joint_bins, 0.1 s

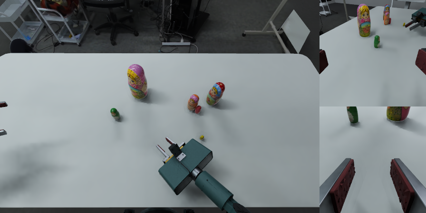R joints 122 -84 17 110 -33 -52 -138, 488 -18 58, 68 59 -44, 65 -76 -1, 34. L joints -105 -55 51 -117 -111 90 57, 525 446 197, 39 -86 -31, -91 -42 1, 86. Base. Head 0 62. Camera 352 0 589, 47 0 -88, 0 -100 0

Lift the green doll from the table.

133 116 121 113 132 144 122 102 128 128 128 128 128 128 128 255 128 128 128 128 128
